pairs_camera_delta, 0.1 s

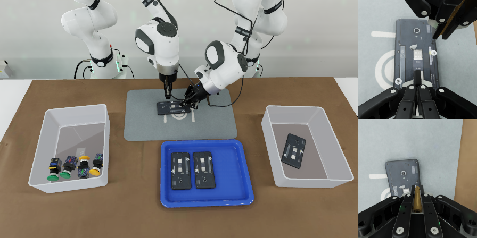R -49 -108 1054, -3 57 82, -1 -82 57, 11. L 18 -68 1067, -64 42 65, -7 -87 49, 0. Camera 853, 2 -58 -81

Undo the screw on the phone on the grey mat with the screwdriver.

R: position x=+1 y=+2 z=+1 rotation rx=+0.1 ry=+0.0 rz=+0.0 grip=-11 | L: position x=+2 y=-1 z=+2 rotation rx=+0.2 ry=+0.4 rz=-0.1 grip=+1
